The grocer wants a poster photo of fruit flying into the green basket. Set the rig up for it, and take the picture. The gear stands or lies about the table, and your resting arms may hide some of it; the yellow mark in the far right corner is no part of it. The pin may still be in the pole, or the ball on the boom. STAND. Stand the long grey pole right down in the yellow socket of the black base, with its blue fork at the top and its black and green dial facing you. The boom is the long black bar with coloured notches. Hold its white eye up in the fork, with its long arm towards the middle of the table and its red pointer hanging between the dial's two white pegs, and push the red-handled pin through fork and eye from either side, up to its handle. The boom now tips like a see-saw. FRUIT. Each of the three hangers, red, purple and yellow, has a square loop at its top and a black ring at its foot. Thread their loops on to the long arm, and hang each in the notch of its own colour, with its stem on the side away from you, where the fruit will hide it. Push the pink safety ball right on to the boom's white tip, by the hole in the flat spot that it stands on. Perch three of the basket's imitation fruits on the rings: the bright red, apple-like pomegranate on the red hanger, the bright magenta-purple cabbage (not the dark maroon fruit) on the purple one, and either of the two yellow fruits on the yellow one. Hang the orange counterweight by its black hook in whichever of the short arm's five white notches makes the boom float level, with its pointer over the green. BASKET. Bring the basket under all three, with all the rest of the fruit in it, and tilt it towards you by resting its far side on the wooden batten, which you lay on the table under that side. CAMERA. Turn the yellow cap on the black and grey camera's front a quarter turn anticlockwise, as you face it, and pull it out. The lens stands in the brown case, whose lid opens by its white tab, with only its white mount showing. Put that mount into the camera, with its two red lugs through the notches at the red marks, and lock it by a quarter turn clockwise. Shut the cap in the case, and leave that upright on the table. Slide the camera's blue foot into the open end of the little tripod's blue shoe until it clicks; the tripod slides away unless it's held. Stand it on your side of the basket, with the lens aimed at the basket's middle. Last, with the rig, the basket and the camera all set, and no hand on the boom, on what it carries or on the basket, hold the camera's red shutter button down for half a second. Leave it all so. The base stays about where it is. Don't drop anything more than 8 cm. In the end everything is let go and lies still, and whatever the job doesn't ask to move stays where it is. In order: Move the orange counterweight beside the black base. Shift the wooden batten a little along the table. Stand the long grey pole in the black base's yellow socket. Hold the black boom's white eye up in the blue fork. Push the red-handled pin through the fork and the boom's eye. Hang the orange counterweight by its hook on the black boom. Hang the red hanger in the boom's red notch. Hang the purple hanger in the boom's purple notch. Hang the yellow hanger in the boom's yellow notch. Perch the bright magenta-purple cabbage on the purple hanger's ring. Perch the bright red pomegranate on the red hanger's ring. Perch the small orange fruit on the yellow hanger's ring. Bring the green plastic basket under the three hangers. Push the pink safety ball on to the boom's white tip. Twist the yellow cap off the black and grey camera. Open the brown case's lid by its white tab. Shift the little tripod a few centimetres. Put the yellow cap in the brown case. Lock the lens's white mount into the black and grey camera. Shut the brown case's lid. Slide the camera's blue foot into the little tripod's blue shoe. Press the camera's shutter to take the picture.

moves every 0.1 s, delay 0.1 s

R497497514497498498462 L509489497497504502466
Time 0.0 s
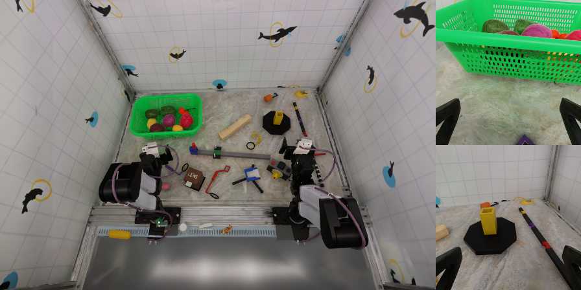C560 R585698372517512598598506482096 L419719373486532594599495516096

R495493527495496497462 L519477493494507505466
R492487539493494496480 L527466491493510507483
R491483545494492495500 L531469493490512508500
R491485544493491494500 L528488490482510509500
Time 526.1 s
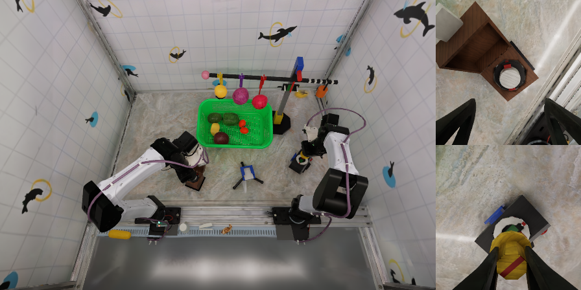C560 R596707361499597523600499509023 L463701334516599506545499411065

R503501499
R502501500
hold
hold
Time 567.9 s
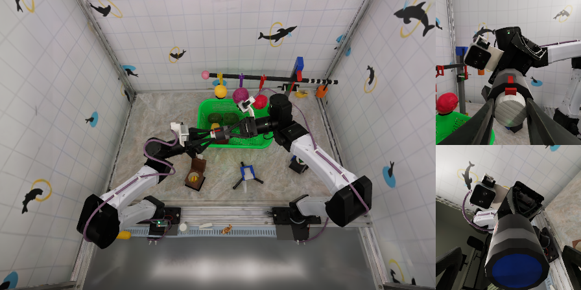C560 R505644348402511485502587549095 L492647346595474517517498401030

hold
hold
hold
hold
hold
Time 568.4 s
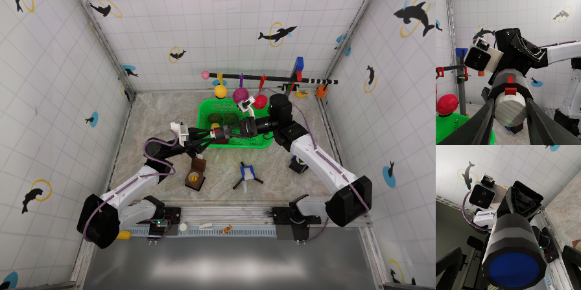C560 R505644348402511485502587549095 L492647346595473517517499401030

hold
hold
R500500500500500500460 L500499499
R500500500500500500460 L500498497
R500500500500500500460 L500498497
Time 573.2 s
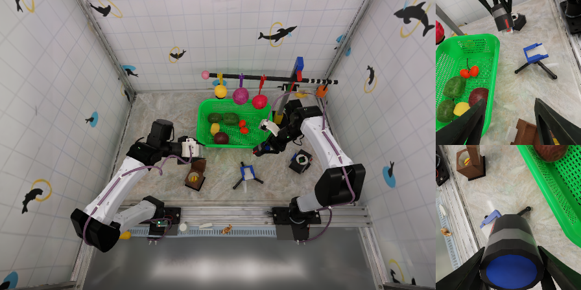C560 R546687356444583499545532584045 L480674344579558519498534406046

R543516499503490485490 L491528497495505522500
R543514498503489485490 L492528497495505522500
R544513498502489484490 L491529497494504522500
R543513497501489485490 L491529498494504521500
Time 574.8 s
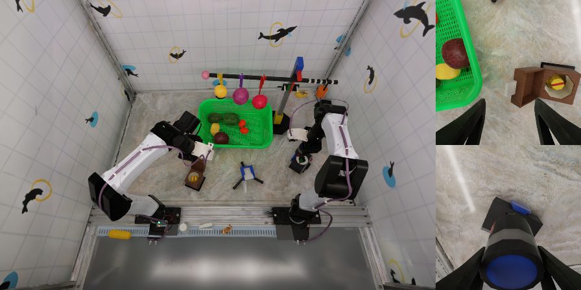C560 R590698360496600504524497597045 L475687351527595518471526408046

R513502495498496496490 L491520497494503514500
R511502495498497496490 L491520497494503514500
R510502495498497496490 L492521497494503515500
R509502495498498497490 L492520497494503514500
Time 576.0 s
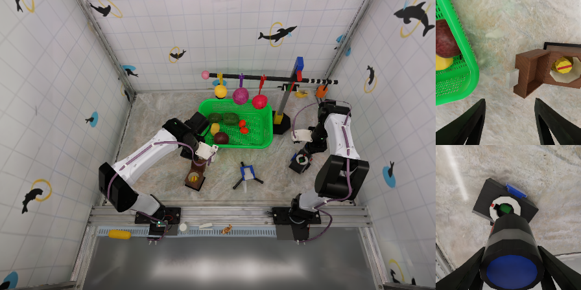C560 R595698360502600505518495598045 L473691353508598517465519408046

R499501495 L497508494495501503500
R499500496 L498504495497501501500
R499500496 L499503497
R499499497 L500503498
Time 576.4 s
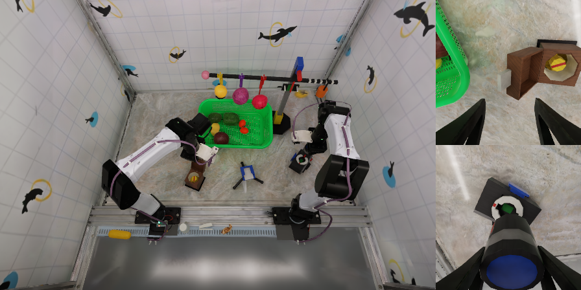C560 R595699360502600504518496598045 L472693352506599515464516408046

R499499497 L500503499
R499499497 L500503499
R499499498 L500502499
R499499498 L500502499
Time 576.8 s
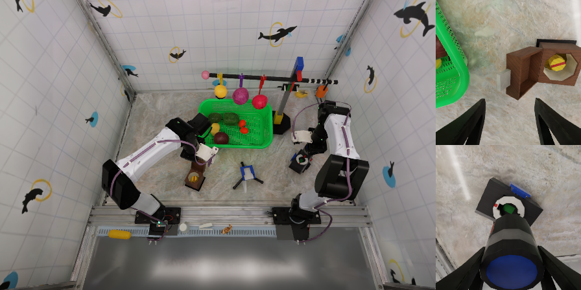C560 R595699359501600503518496598045 L472693352505599514463515408046

L500502499
L500502499
L500502499
hold
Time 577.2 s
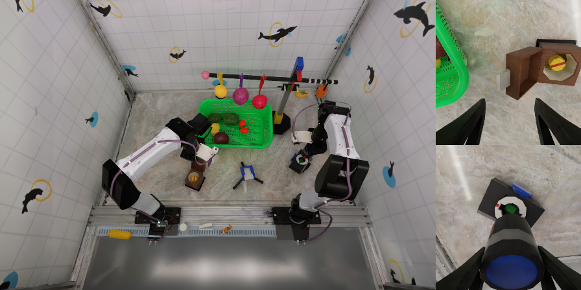C560 R595699359501600503518497598045 L472693352505599514463515408046

hold
hold
hold
hold
L502510500500500500516
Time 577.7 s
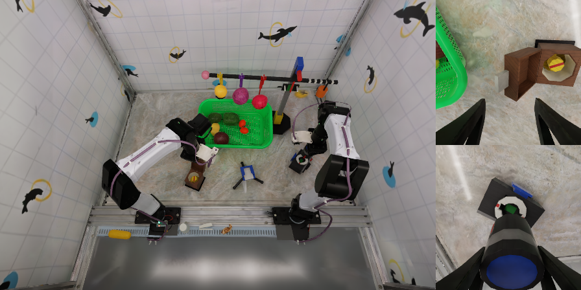C560 R595699359501600503518497598045 L472693352505599513463514408046

L503518499499501500516
L504520500499501500509
L507516503
L509512506502502498500
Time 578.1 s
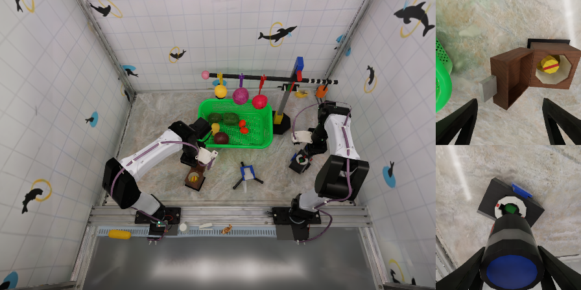C560 R595699359501600503518497598045 L470699350502600509463509408062

L509511506503502497500
L508509505503502498500
L508508505503502498500
L508506505503501498500
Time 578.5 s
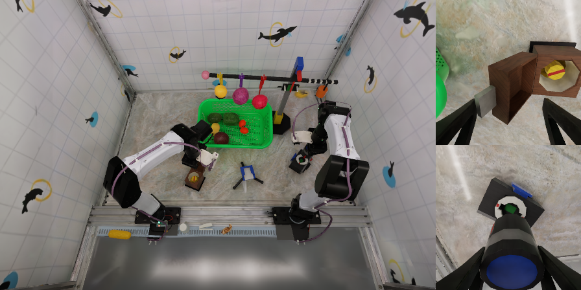C560 R595699359501600503518497598045 L471703350503600509462510408062

L507507505502501498500
L506507505502501498500
L506506505502501498500
L506503505502501498500
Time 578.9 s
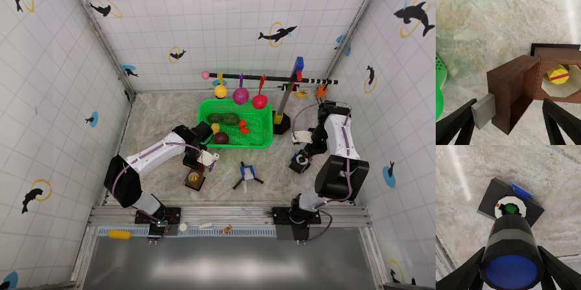C560 R595699359501600503518497598045 L472706350503600509462510408062

L506500505503501498500
L505499505503501498500
L504499504502501498500
L504499504
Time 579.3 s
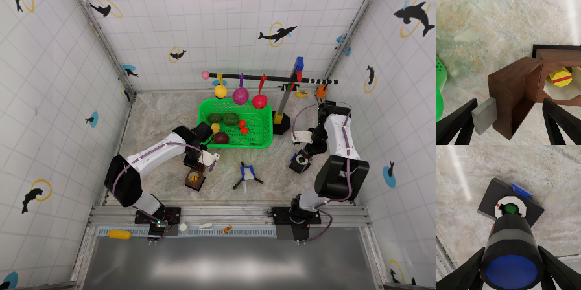C560 R595699359501600503518497598045 L472707351504599510462510408062

L504498503
L503498502
L502499501
hold
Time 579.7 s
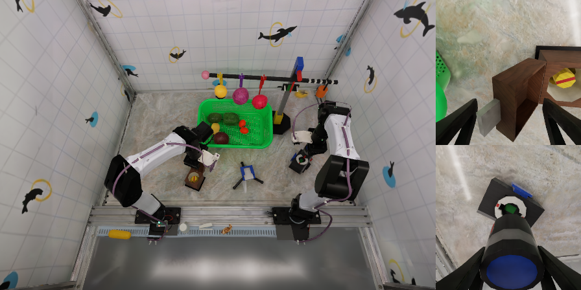C560 R595699359501600503518497598045 L473706352505599511462512408062

hold
L499498496
L497498493501500500500
L495496489
L493492486502499500500
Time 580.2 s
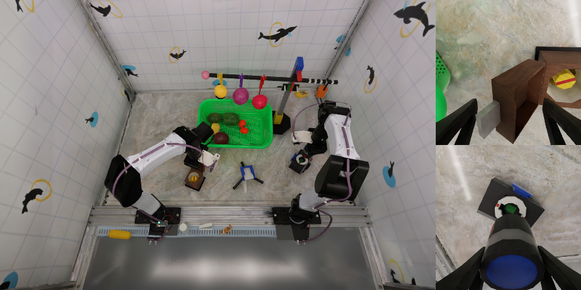C560 R595699359501600503518497598045 L473707351504599510461511409062

L492486485504499498500
L490483483504498498500
L487484479504497499500
L485486476503497500500
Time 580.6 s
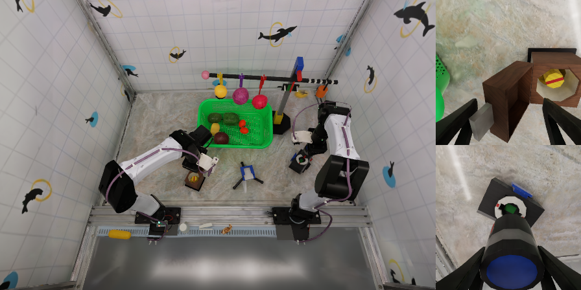C560 R595699359501600503518497598045 L472705347508599513459515410062

L481489471502496501500
L478491470502496502500
L477494469502495502500
L477497470503495503500
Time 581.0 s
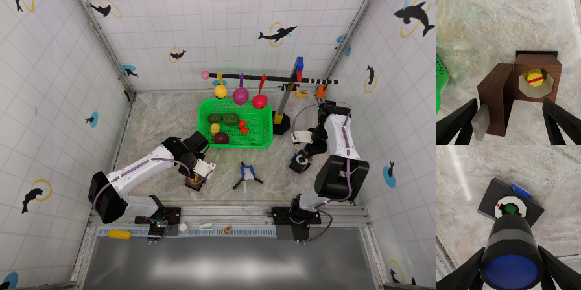C560 R595699359501600503518497598045 L470701339511598516458519411062

L477502471503494503500
L477506473503494502500
L477510475504494502500
L478512478504494501500
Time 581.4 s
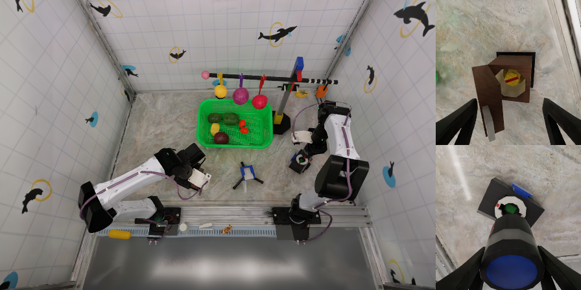C560 R595699359501600503518497598045 L467703330512598518458521412062

L481513482505494501500
L484513487505493501500
L489508494505493500500
L491507498505493500500
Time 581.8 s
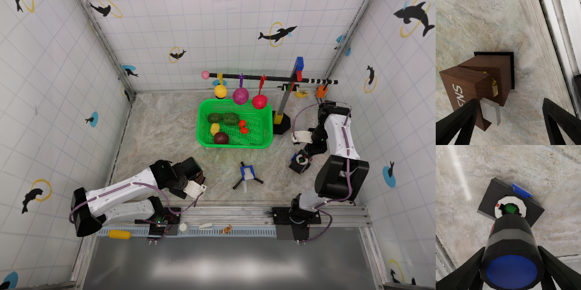C560 R595699359501600503518497598045 L462708322511598519457522412062

L492506500505493499500
L494507501505494499500
L495505502506495498500
L497504504506495498500
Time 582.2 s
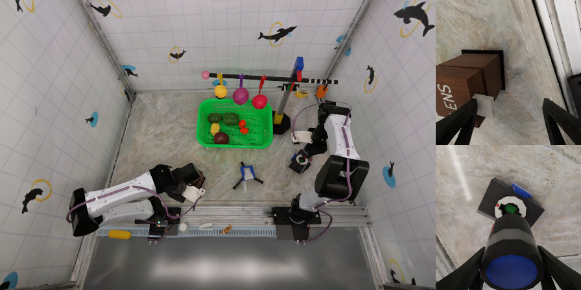C560 R595699359501600503518497598045 L460712319509598519458522412062

L498504504506495498500
L498502505506495498500
L498502505505495498500
L497504503504495498500
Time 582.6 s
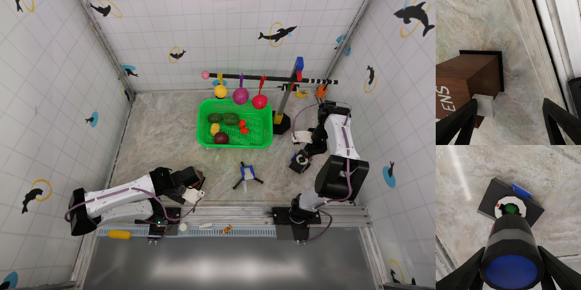C560 R595699359501600503518497598045 L460713319511597522459524412062

L496504503504495499500
L496503503503496500500
L496503503502496500500
L496503503502496500500
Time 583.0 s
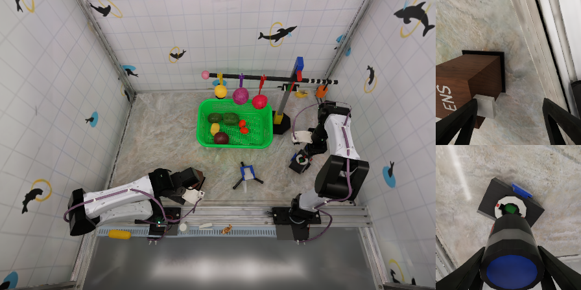C560 R595699359501600503518497598045 L460713319512596524460526412062

L496503502502496500500
L495503502502496500500
L495503502501497501500
L495502501501498502500
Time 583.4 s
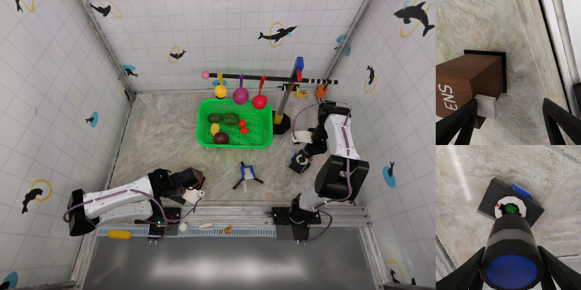C560 R595699359501600503518497598045 L460713320513596525462529412062

L495502501
L495502501
L497501500
L497501500
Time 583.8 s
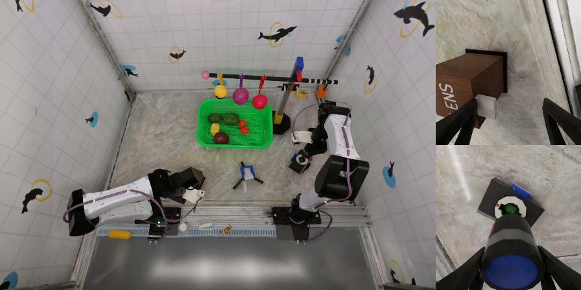C560 R595699359501600503518497598045 L460713320513596526463529412062

L497501499
L497501499
L497501499
L497501499
L498501499
L498501499
L498501499
L498500499
L498500499
R500504501 L497491497
R499508501500500499490 L496484495
R499510501 L496481495
R500512502500501498490 L500477495
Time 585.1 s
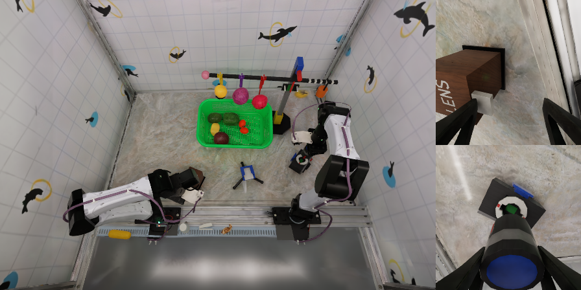C560 R595700358501600501518498598045 L457713319508596525462526412062

R500512504 L506473498500500495500
R500512505 L512472500502500493500
R500510506 L514474502502500492500
R500509506 L514477502502500492500
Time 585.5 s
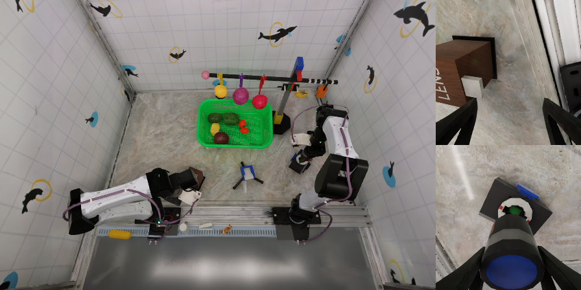C560 R595703358502600501519499598045 L455710317504597524461524411062

R500510506 L514477503503500491500
R499511505 L515478503503501491500
R499510505 L516479504503501491500
R499509506 L516481505503501491500
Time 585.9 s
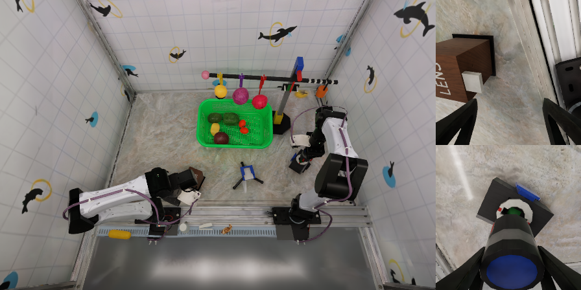C560 R595705358502600501519498598045 L455708317503597523461523411062

R499507505 L517482505503501490500
R499506505 L517483505503501490500
R499505504 L517483505503501490500
R499504504 L515485504503501491500
